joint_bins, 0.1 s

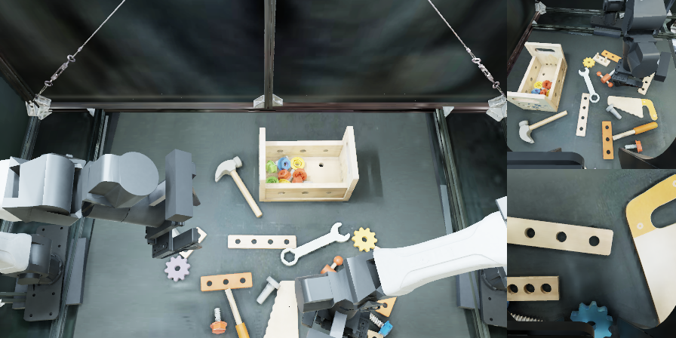R joints 18 110 67 -40 -12 -60, -52 -138 13, -23 7 -97, 34 94 -1, 68. L joints 1 73 72 -41 0 0, 35 130 249, 8 -74 -67, -99 -10 -1, 73. Camera -177 17 920, 43 2 -90, 2 -100 -2

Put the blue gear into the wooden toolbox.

128 128 128 127 128 128 92 128 128 128 128 128 128 251
